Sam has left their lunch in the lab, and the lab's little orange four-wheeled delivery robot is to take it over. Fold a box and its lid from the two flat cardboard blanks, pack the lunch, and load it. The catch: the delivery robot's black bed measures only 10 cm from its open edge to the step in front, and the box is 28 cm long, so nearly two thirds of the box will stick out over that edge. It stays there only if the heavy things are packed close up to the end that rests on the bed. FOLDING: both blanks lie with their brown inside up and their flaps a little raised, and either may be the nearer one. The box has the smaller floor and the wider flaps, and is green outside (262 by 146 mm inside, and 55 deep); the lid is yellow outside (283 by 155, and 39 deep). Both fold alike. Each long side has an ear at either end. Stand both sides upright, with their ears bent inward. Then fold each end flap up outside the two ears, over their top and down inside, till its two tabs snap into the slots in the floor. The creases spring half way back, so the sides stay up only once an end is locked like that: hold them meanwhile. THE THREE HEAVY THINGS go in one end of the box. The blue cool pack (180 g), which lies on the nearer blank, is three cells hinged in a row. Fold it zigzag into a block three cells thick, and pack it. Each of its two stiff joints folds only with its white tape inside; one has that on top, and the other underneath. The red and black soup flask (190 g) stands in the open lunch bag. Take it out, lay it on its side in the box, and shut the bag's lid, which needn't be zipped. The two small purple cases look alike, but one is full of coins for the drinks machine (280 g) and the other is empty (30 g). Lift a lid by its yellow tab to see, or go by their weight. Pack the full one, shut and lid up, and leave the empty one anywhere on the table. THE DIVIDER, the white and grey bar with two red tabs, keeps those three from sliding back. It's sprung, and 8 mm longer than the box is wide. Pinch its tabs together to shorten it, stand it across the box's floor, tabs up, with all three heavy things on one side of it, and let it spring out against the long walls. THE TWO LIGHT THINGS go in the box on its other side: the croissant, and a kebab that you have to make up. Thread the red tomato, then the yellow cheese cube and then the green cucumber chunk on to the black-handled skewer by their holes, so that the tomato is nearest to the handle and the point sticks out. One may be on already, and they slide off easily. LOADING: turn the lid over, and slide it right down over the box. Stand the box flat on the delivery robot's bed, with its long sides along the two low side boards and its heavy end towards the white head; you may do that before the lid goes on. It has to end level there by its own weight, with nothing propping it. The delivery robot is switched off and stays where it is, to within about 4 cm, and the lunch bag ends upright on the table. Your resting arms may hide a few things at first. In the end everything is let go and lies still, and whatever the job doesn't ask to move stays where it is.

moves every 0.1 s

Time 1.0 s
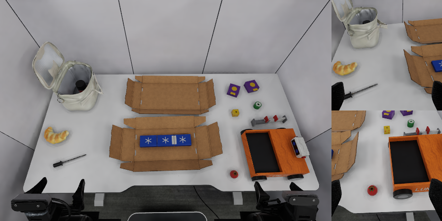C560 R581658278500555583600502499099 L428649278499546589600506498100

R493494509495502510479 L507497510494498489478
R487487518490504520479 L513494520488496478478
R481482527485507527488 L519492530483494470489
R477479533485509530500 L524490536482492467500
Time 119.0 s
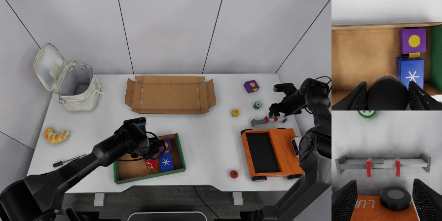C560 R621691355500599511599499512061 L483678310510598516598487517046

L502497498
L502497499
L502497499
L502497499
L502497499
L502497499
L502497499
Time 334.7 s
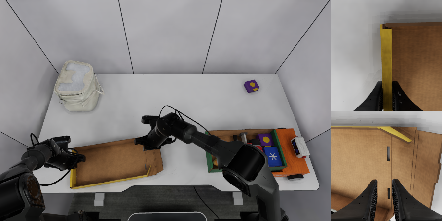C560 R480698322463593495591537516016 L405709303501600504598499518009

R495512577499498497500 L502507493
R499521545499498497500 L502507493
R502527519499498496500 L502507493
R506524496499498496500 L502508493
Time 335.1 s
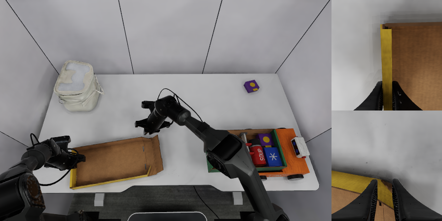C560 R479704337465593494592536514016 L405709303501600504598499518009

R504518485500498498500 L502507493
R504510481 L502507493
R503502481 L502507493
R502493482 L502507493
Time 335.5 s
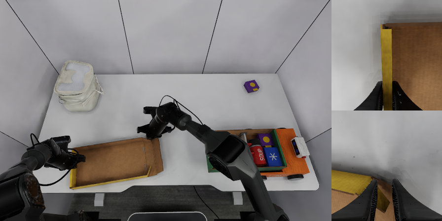C560 R482708333466594495593534515016 L405709303500600504599499517009

R503490479 L502507493
R512481476 L502507493
R520472476 L502507493
R532479476503499500500 L503507493
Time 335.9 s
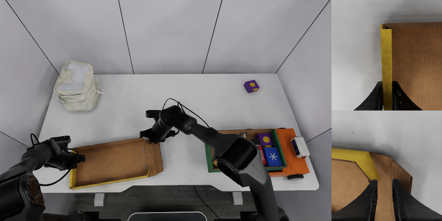C560 R485703327467594494593534516016 L405709303500600504599499517009

R541491477507499501500 L503507493
R547503477509499501500 L503507493
R550508480510500502500 L502508493
R533505489507500502500 L502507493
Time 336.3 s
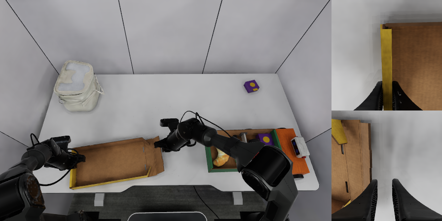C560 R501702317466594501592533520016 L405709303500600504599499517009

R515501497505500502500 L502507493
R503498501 L503507493
R501498501 L503507493
R502498500 L503507493
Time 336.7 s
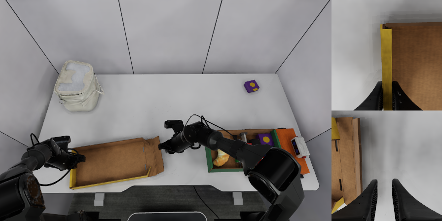C560 R503702317464593503592534521016 L405709303500600504599499517009

R502499500 L502507493
L502507493
L502507493
L503507493
L503507493
L503507493
L502507493
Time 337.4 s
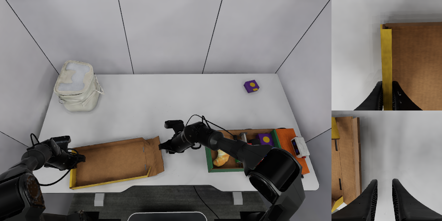C560 R503702317464593504592534521016 L405709303500600504599499517009

L502507493
L502507493
L503507493
R496509497499500504511 L503507493
R493519495498500508511 L503507493
R488522494498500512506 L502508493
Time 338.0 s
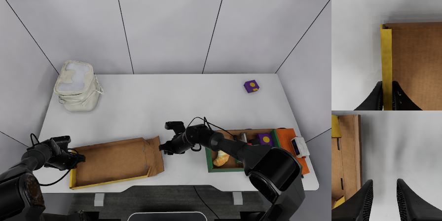C560 R502704316459591503589540521026 L405709303500600504599499517009

R484523494497500513500 L502507493
R479516495497499513500 L503507493
R475510496497499514500 L503507493
R473504495497498515500 L503507493
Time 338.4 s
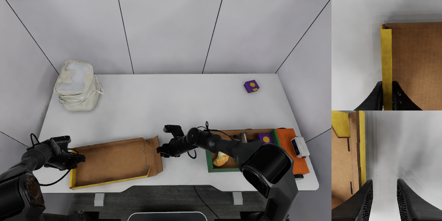C560 R496708315445584500582554519026 L405709303500600504599499517009

R472500494497498516500 L502507493
R473497493497497516500 L502507493
R473495492496497515500 L502507493
R474493490496496513500 L503507493
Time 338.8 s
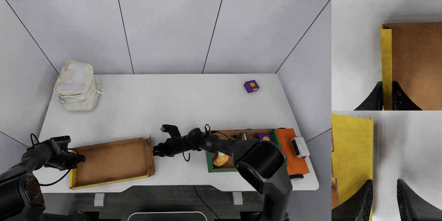C560 R489707316434575501574565519026 L405709303500600504599499517009

R474491489496496511500 L503507493
R474489488497496509500 L503507493
R472488488497495508500 L502507493
R474492488498496503500 L502507493
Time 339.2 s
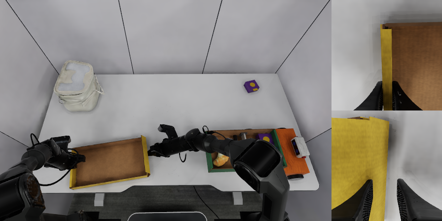C560 R484706315428570499569571518026 L405709303500600504599499517009

R476495489498496499500 L502507493
R480499490499498491500 L503507493
R485503491500499485500 L503507493
R486505490501499481500 L503507493
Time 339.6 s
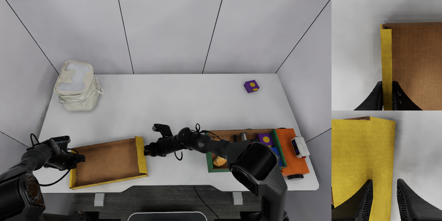C560 R481705315436577501576563518026 L405709302500600504598500518009

R485504488501499479500 L503507493497500498492
R485506487502500477500 L504507493497500498492
R486508486501500476500 L505507493497501498492
R487511485501500475500 L506507494497501498492
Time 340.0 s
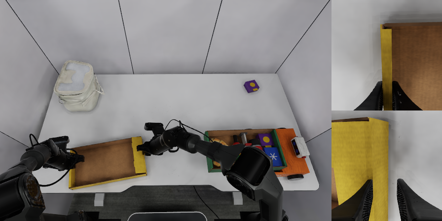C560 R480704316456590505589542518026 L404709302499600504598500519009

R488514484501501474500 L506507494497501498492
R489515485500500482500 L506507494497501498492
R496518485499500488500 L506507494497501498492
R504517489497499492500 L506507494497501498492
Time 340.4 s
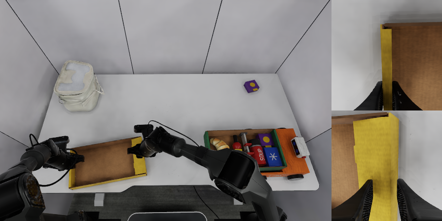C560 R475704314469594509594530517026 L404709302499600504598500519009

R505515491497499494500 L506507494497501498492
R505514491498498494500 L506507494497501498492
R505514492498498494500 L506507494497501498492
R505514491498499494500 L506507493497501498492
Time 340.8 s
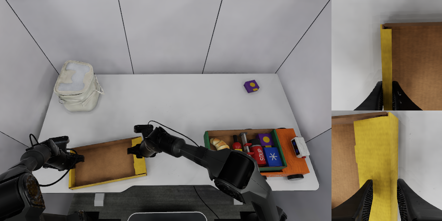C560 R475704314469595509594529517026 L404709302499600504598500519009

R505514491497499494500 L506507494497501498492
R505514492497499494500 L506507494497501498492
R505514492497498494500 L506507493497501498492
R505514491497498494500 L506507494497501498492
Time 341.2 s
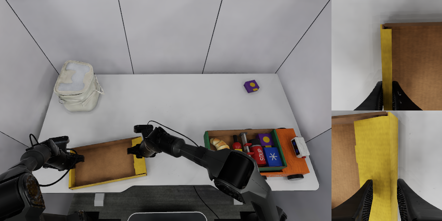C560 R475704314469595509594529517026 L404709302499600504598500519009

R505514492498498495500 L506507494497501498492
R505513492498498495500 L506507493497501498492
R505514492498498495500 L506507493497501498492
R506514491497498494500 L506507494497501498492
R506514491497498494500 L506507493497501498492
R505514491497498494500 L506507493497501498492
R505513492498498495500 L506507493497501498492
R505513492498498495500 L506507493497501498492
R505514492498498495500 L507507493497501498492
R505514491498498495500 L507507493497501498492
R506514491497498494500 L506507493497501498492
R506514491497498494500 L506507493497501498492
R506514491497498494500 L506507493497501498492
R505514492498498495500 L506507493497501498492
R504516493498498492500 L506507493497501498492
R503518494499498489500 L506507493497501498492
R503519495499498486500 L506507493497501498492
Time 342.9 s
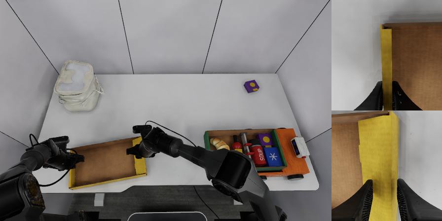C560 R475706314473596509595525518026 L404709302499600504598500519009

R503519496499498486500 L507507493497501498492
R504518497500498486500 L507507493497501498492
R504517498500499486500 L506507493497501498492
R504515498500499489500 L506507493497501498492
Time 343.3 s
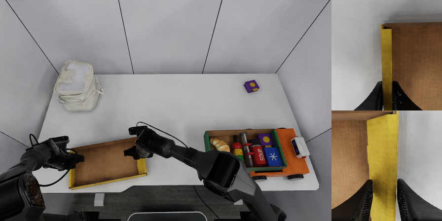C560 R474708314483598509597515520026 L404709302499600504598500519009

R505513497500500492500 L506507493497501498492
R505511497499500494500 L506507493497501498492
R505509497499500495500 L507507493497501498492
R505509497499500495500 L507507493497501498492
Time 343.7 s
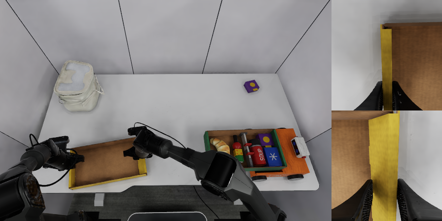C560 R474709314485598509597513520026 L404709302499600504598500519009

R505509497499500495500 L506507493497501498492
R505509497499500495500 L506507493497501498492
R504509497499500496500 L506507493497501498492
R505509497500500496500 L506507493497501498492
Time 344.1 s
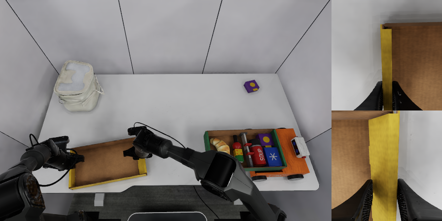C560 R474709314485598509597513520026 L404709302499600504598500519009

R505509497500500496500 L507507493497501498492
R505509497499500496500 L506507493497501498492
R505509496499500495500 L506507493497501498492
R505509496499499495500 L506507493497501498492
R505509497499500496500 L507507493497501498492
R505509497500500496500 L506507493497501498492
R505509497500500496500 L506507493497501498492
R505509497499499496500 L507507493497501498492
R505509496499499495500 L507507493497501498492
R506509497499500495500 L506507493497501498492
R505509497499500496500 L506507493497501498492
R504509497499500496500 L506507493497501498492
R505509497499500496500 L506507493497501498492
R505509497499500496500 L507507493497501498492
R504509497499500496500 L506507493497501498492
R505509497499500496500 L506507493497501498492
R506508497500500494474 L506507494497501498492
R506506497500500493474 L506507494497501498492
R504504496500500492487 L505506495498501498492
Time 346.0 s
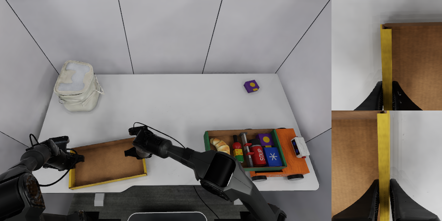C560 R476709314489599510598509520010 L404709302499600504598500519009

R502502496500500493491 L503505497499501498492
R502501496500500493491 L502504498500500498492
R503500496501501493491 L501503500501500499492
R502500496500500494492 L501503500
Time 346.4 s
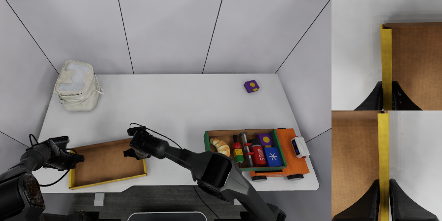C560 R476709314494599511598504519009 L404709302499600504598500519009

R502500497500500496492 L502504500
R501500497500500497492 L501504500
R501500497 L501503500
R501500497 L501503500
R501500497 L502504500
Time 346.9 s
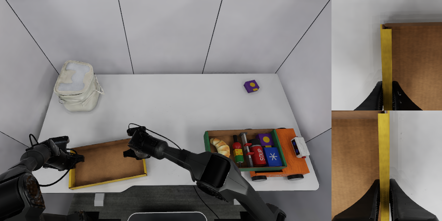C560 R476709314496599511598502519009 L404709302499600504598500519009

R501500497 L502504499
R501500498 L502504499
R501500498 L501503500
R501501498 L501503500
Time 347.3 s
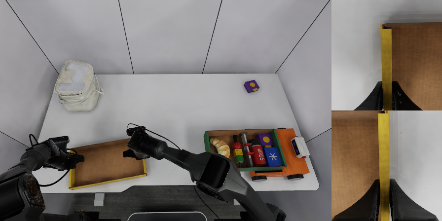C560 R476709314496599511598501519009 L404709302499600504598500519009

R501501498 L501504500
R501501498 L502504499
R501501498 L502504499
R501501498 L501503500
R501501498 L501503500
R501501498 L501503500
R501501499 L502504499
L502504499
L502504499
L501504500
L501503500
L501503500
L502504499
L502504499
L502504500
L501500500500500499540
